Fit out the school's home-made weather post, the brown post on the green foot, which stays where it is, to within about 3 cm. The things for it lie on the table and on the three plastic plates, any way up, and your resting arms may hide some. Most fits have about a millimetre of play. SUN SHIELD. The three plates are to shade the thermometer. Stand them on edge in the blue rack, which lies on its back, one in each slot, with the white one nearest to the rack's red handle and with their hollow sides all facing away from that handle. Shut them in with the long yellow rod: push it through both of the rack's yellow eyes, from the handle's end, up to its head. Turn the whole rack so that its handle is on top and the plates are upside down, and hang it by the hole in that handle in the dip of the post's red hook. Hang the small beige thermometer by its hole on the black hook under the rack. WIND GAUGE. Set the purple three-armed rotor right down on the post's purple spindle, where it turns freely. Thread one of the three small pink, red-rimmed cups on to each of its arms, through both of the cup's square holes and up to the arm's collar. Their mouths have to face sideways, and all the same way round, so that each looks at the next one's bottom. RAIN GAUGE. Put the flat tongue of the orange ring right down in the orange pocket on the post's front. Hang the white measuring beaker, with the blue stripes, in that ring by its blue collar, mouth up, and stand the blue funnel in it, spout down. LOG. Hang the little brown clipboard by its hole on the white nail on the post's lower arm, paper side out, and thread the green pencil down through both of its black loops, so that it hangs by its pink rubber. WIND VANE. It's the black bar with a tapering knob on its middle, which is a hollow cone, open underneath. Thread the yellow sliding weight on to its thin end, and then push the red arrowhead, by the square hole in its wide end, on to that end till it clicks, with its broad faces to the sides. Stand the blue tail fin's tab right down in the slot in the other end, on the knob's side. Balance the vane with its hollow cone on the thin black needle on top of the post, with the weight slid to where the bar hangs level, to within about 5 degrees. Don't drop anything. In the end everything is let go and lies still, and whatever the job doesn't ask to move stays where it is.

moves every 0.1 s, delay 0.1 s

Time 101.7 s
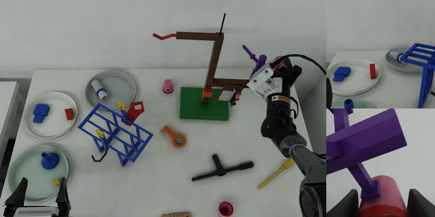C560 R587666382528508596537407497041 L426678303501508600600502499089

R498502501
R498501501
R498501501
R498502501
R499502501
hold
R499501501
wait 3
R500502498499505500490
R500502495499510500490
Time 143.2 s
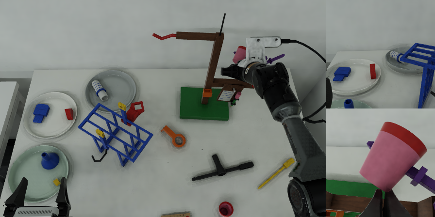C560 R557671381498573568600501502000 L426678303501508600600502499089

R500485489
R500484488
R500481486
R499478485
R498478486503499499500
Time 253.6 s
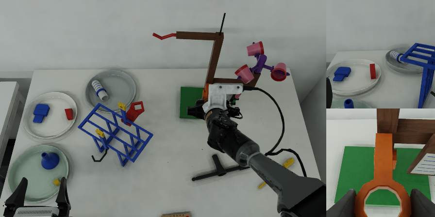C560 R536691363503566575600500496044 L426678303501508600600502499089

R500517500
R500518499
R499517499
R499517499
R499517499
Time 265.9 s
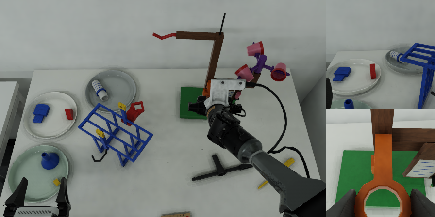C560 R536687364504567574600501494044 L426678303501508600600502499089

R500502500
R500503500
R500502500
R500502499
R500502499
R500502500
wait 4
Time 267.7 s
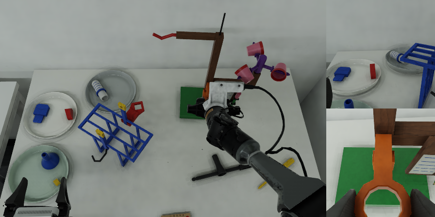C560 R536689363504567574600501494044 L426678303501508600600502499089

R498506500
R499508500
R499509499
R499510499
R498510499
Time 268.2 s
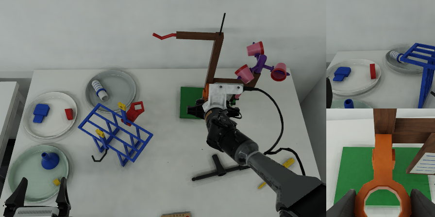C560 R536691364504567574600501494044 L426678303501508600600502499089

R498511499
R498510499
R498510499
R498511498
R498509498
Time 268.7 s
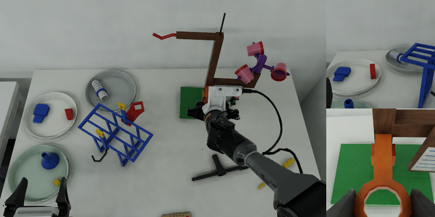C560 R536694364504567574600501494044 L426678303501508600600502499089

R498510498
R498511498
R498511498
R500500500500500500490
hold
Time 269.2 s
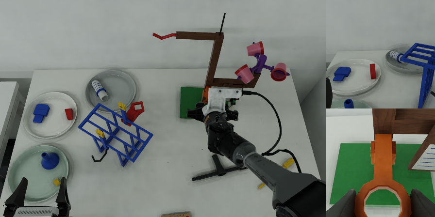C560 R536695364504566575600501494044 L426678303501508600600502499089

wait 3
R501504500
R502507499498501500490
R502509499
R502510500497500499490
R502510500
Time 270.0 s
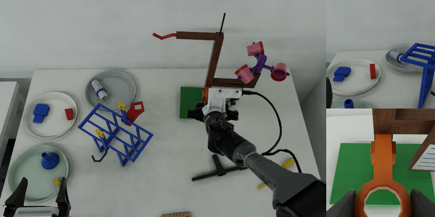C560 R536695364503566575600501494044 L426678303501508600600502499089

R502509500
R502510500
R502509500
R502509500
R502509500
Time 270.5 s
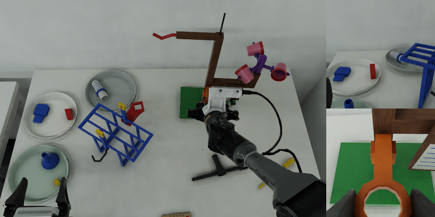C560 R536696364503566575600502494044 L426678303501508600600502499089

R502509500
R502509500
R502509500
R502509500
R499509498
R497510497499499498490
R497510497
R499510498
R501510498498500498490
R501510498
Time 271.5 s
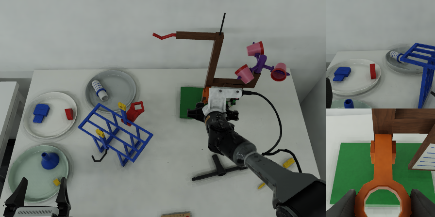C560 R536696364503566575600502494044 L426678303501508600600502499089

R500510498
R500510498
R500510498
R500510498
R500510498
R500510498
R500510498
R502510499
R505510501498501498490
R505510501
R504510500
R502510500
R502510500
R502510500
R502510500
R503510500
R502510500
R502510500
R502510500
R503510500
R502498500500501499490
R501487501501501499490
R501484501
R500481501
R499478500
R499475500
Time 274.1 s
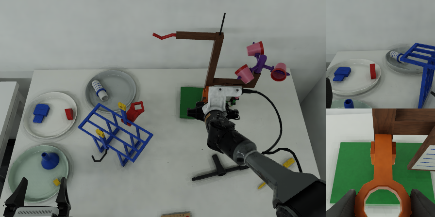C560 R536695364504567574600501494044 L426678303501508600600502499089

R500476500
R500477500501501500490
R500482500
R500486499500499500490
R501490499
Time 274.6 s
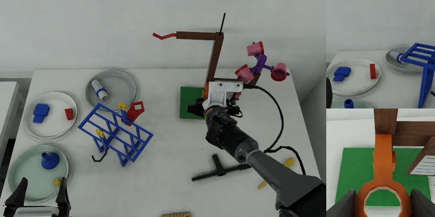C560 R536690364504568573600501494044 L426678303501508600600502499089

R502492499
R502492500
R502492500
R501493500
R502495501
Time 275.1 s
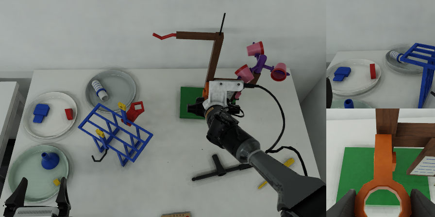C560 R536689364503568573600501495044 L426678303501508600600502499089

R501497500
hold
hold
hold
hold
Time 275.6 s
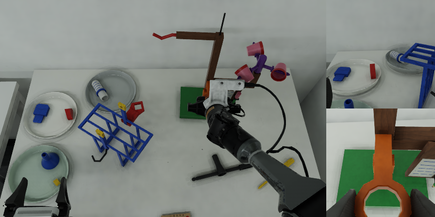C560 R536688364503567574600501495044 L426678303501508600600502499089

R498501499501500499490
R497501497
R497500498
R498499499501500499490
hold
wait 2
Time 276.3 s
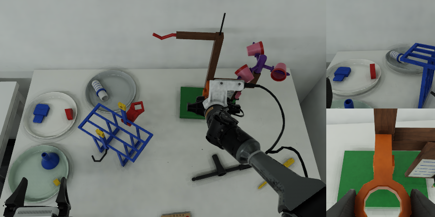C560 R536687364504567574600501493044 L426678303501508600600502499089

hold
hold
hold
hold
hold
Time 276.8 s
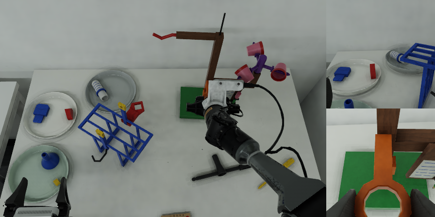C560 R535687364504566575600501494044 L426678303501508600600502499089

R500504500
R499507501
R498510501499499500490
R496512501
R496513501
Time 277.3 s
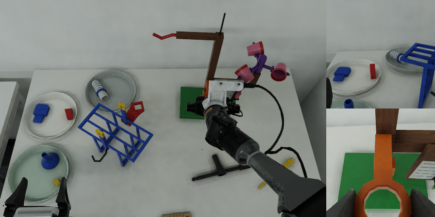C560 R535687364505566575600501493044 L426678303501508600600502499089

R496513500
R496512500
R497512500
R497513500
R497514500
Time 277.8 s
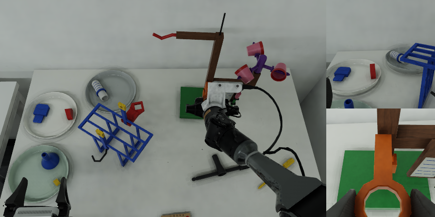C560 R535689364504566575600501494044 L426678303501508600600502499089

R497515500
R497515500
R498517500
R498518499498498499490
R498520498497498499490
